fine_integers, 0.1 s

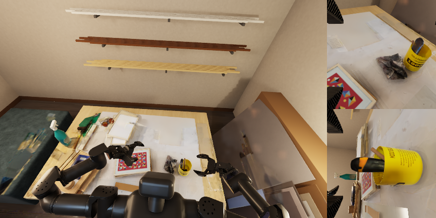R 340 -261 207, 31 83 -46, -95 31 -9, 104. L 386 144 243, 39 -63 -67, -62 37 -70, 105. Camera -122 -14 1241, 70 1 -71, 5 -100 4
33996,-26051,20712,-12908,16789,6831,10445,38638,14435,24296,-12073,25271,-12280,10520

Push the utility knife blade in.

33989,-25954,20956,-12929,16758,6837,10489,38645,14432,24305,-12075,25259,-12290,10498
